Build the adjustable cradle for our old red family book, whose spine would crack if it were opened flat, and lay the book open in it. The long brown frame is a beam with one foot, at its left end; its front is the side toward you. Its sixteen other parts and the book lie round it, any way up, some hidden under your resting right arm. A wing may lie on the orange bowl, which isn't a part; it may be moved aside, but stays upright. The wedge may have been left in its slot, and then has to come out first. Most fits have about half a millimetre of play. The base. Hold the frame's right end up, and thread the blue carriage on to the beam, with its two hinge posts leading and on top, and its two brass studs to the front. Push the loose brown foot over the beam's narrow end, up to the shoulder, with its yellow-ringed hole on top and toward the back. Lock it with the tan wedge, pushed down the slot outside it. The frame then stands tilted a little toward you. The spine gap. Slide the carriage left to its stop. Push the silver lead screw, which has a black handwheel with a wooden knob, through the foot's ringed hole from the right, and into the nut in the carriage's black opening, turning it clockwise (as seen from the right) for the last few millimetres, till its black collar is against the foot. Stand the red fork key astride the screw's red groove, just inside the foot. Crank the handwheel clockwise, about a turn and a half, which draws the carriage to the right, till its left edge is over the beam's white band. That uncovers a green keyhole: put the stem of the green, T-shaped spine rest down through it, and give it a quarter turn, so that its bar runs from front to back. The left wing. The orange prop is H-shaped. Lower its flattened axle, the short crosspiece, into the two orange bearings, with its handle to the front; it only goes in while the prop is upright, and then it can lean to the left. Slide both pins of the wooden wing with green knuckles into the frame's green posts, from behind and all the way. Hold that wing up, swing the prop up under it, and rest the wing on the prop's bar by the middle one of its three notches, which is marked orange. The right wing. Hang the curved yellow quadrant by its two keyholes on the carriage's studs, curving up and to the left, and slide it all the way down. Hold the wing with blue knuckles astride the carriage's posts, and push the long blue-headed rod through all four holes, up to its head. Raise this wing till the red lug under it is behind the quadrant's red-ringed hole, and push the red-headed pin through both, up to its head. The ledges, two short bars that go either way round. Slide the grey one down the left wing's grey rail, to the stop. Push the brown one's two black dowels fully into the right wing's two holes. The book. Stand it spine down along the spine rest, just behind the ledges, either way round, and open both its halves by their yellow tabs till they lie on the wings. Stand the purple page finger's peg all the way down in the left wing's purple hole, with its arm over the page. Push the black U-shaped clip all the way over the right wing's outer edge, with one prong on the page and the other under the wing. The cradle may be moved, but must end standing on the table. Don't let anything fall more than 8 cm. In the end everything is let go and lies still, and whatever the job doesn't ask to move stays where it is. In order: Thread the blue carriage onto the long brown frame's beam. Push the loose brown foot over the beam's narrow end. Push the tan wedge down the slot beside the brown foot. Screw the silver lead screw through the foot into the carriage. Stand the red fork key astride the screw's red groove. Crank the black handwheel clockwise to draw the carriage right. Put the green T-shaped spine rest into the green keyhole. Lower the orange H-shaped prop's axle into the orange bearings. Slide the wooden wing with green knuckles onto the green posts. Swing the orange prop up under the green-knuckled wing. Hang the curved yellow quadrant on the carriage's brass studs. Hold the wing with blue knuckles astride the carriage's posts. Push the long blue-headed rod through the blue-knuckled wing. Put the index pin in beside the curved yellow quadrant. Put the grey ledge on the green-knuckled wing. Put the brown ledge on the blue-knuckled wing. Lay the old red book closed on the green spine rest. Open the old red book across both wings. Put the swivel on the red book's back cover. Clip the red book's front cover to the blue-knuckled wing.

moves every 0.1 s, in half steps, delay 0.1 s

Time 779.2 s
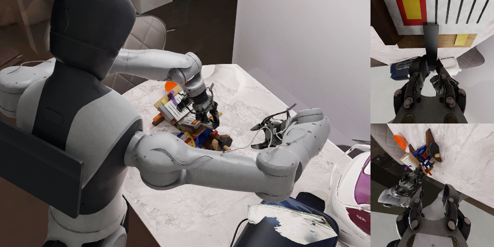C546 R558798522442568545514562423051e555731430 L528810545543587476569485570018e422740557

hold
L492504506
L489508513
L491506513
L492506508
L490508507
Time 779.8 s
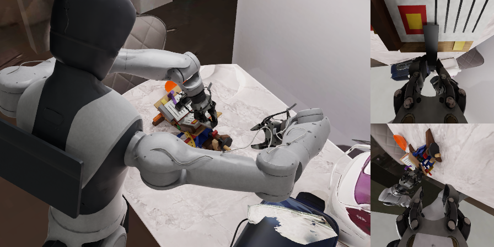C546 R558798522442568545514562423051e555731430 L526811546543587475569485570018e421740558

L492508506
L494506506e500490502
L494506508e500488502
L495504512
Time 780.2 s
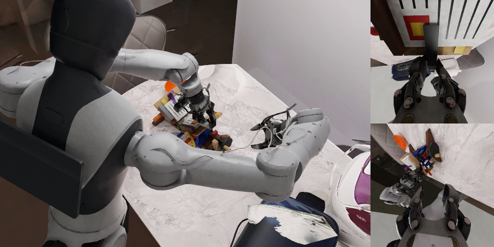C546 R558798522442568545514562423051e555731430 L525813547543587475570485570018e420740558

L498500508
L498500506
L496502508
L496502508
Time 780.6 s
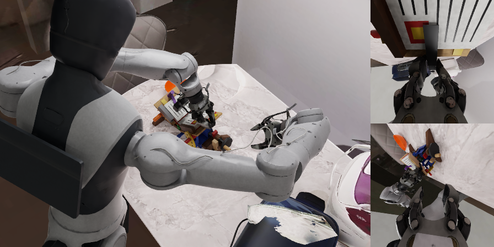C546 R558798522442568545514562423051e555731430 L525813548543586475570485570018e420739559

L496504508
L496504508
L496502508
L496504508
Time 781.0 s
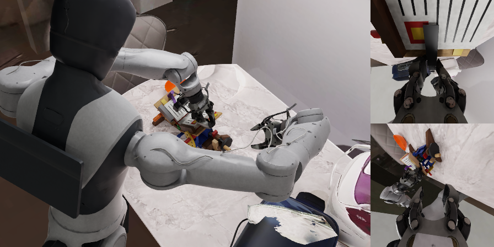C546 R558798522442568545514562423051e555731430 L524813548544586475570485570018e420739559

L498504508
L498502508
L498504506
L496504508
L496502508
L498504506
L498504508
L498504508
L498502506
L498502504500498502519
L500500500500500500519
L502500500500500500515
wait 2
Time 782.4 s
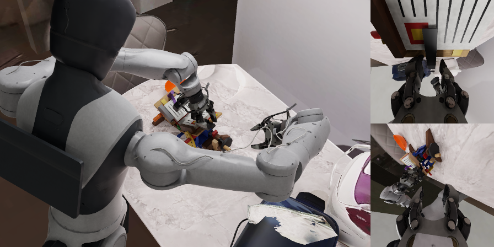C546 R558798522442568545514562423051e555731430 L524813548543586475570485570035e420739559

hold
hold
R496500498511492489500 L488478507500500500515
R492498496521486479500 L477458513502502500515
R490494495521486479500 L463448526510506495509
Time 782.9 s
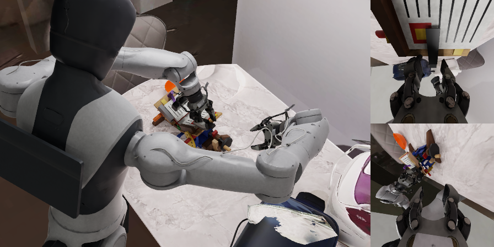C546 R557799521443569546520565427051e555732428 L523811549543587475570486570045e418738560

R490492497519488481500 L453452528518512493500
R494494496517490483500 L452458531520512493500
R492492496517490481500 L449460529520514493500
R492494496519488479500 L446462531524518493500
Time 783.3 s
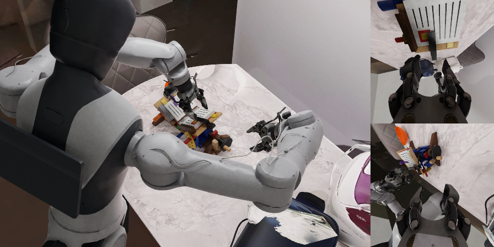C546 R555798520449570550536570438051e554732422 L513802554545588481574476562050e407732567

R492492498517490485500 L455470524520514493500e449458519
R494494496517490483500 L453472522520514493500e449458517
R492494496521488477500 L443470529528518493500
R492492496515492485500 L461478522518512495500
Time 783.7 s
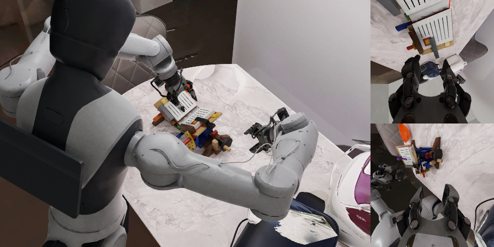C546 R554798520455570555551571451051e552732416 L503796560548587490579462548050e396725571

R492492496515490485500 L461480518518514495500
R494494496521486477500 L451476525528520493500
R488492495525484475500 L443474529530520490500e430464504
R488492495525484475500 L447476525530522490500e432464500
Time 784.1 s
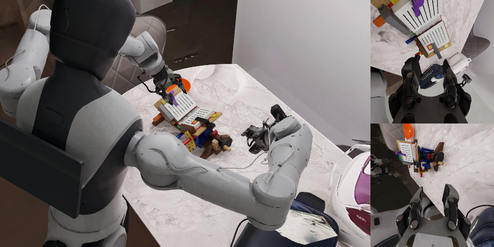C546 R552797519459569560565568466051e549733410 L494792565551586499582452531050e384722573

R488494493525484475500 L447480525530522490500
R488496493523486475500 L449482523530520490500
R487498491523486477500 L451486521530520490500
R485498491523484477500 L455486518530522490500
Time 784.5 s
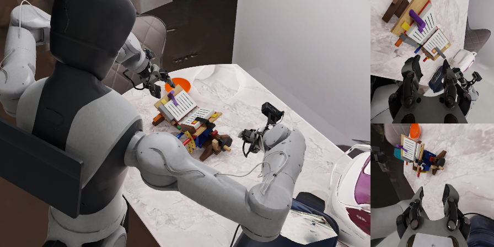C546 R550795518465564568580558486051e546734403 L484788571558581509581441506050e370717572

R487500491521484477500 L455490520530522492500e441480485
R485498491523484477500 L455490518528520493500e441480483
R485498491523486475500 L455490518528520493500
R485500489523486477500 L455492518530520490500
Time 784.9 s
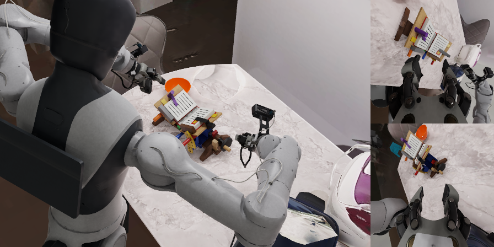C546 R548794517468558575591542506051e543734398 L475785575565574517576438480050e358715569

R483498491523484477500e487490483 L455494518530520490500
R485500491521484477500e489488485 L455494516528520493500
R483500489521484477500 L457494516528520493500
R487500491523486477500 L459494516528520491500
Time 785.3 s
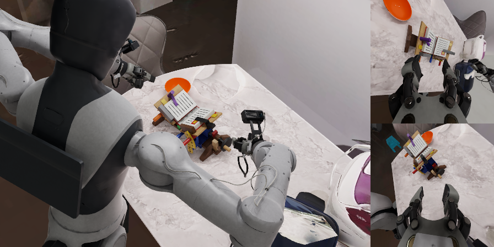C546 R545793516469551581595522523051e540733394 L467784579573565521566440455050e346715564

R485500491523484477500 L459496516528520491500
R485500491523484475500 L459498516530520492500
R492498494511492487500 L461500516530520492500
R496500498 L463502514528520491500
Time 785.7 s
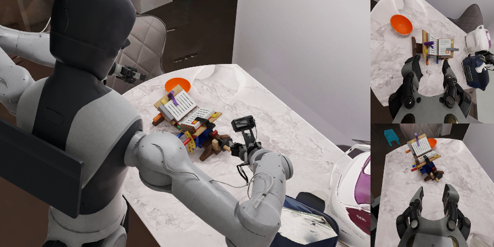C546 R543793514469543585594501534051e538734392 L459782583581555522553449433050e335718557

L463504516528520493500
L463508518528518493500
L467512516528518493500
L469518514528518493500
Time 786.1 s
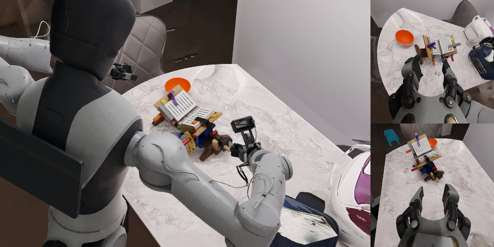C546 R543793514468543585594501535051e537734392 L453782585588544520538462415050e328721551

L475520511528518493500
L476524509528518493500
L480528505528518493500
L484530503524516495500
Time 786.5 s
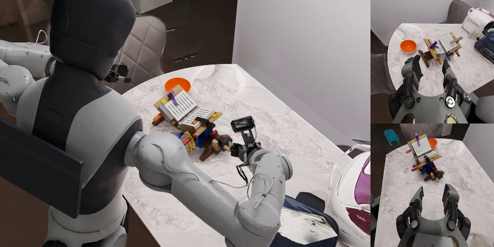C546 R543793514468543585594501535051e537734392 L448785587593534515523480405050e327722550

L490524499516514497500
L494520498512510497500
L496518498510508497500
L496518498510508497500
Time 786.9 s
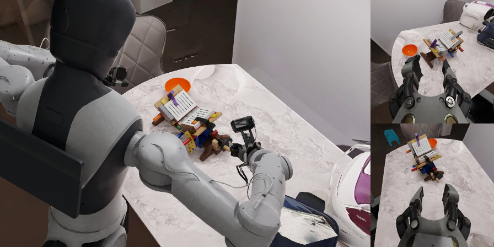C546 R543793514468543585594501535051e537734392 L447789587595529511513492401050e329723552

L496516498510508497500
L496518498510508497500
L498514498508506498500
L498510498
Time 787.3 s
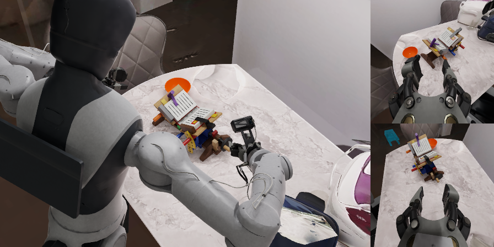C546 R543793514468543585594501535051e537734392 L446791587596526507508499400050e331723554

L500504498
hold
hold
hold
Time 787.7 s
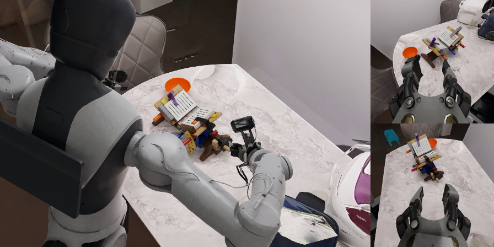C546 R543793514468543585594501535051e537734392 L446792587596525507507500400050e331724555

hold
hold
hold
hold
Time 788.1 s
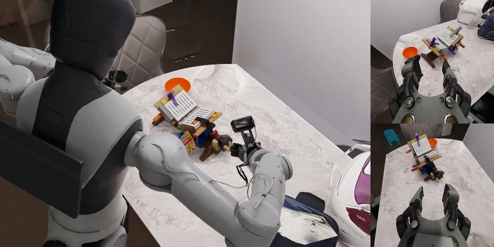C546 R543793514468543585594501535051e537734392 L446792587596525507507500400050e331724555

hold
hold
hold
hold
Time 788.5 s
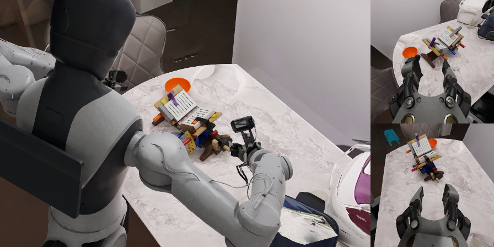C546 R543793514468543585594501535051e537734392 L446792587596525507507500400050e331724555

hold
hold
hold
hold
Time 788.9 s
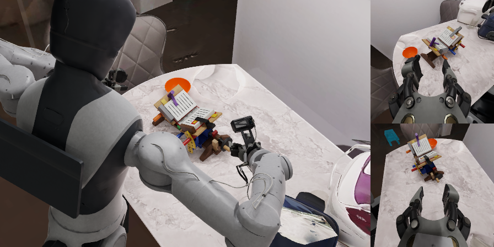C546 R543793514468543585594501535051e537734392 L446792587596526507507500400050e331724555

done
